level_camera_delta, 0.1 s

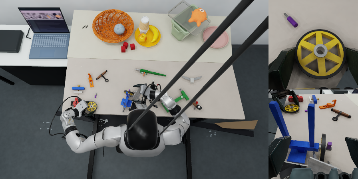R 4 944 285, -93 34 17, 16 -4 99, 82. L -262 1034 223, 63 64 45, 57 1 -82, 68. Camera 1046, 1 95 31, 100 -1 0

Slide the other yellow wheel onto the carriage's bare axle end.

R507496471501505500500 L500500500500500500460
